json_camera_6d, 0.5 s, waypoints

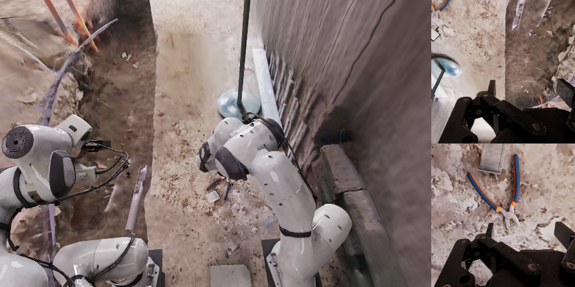R 30 129 1409, 3 53 85, -66 -62 41, 88. L -409 16 874, -1 6 100, -99 11 -1, 88. Camera 1419, -3 -53 -85
{"right": {"position": [0.030, 0.129, 1.409], "rotation": [-0.747, 0.574, -0.335, -0.664, -0.624, 0.412], "gripper": 0.088}, "left": {"position": [-0.409, 0.016, 0.874], "rotation": [0.111, 0.992, -0.055, -0.994, 0.110, -0.012], "gripper": 0.088}}

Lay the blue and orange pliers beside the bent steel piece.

{"right": {"position": [0.030, 0.129, 1.411], "rotation": [-0.748, 0.576, -0.331, -0.664, -0.625, 0.411], "gripper": 0.088}, "left": {"position": [-0.409, 0.016, 0.874], "rotation": [0.111, 0.992, -0.055, -0.994, 0.110, -0.012], "gripper": 0.088}}
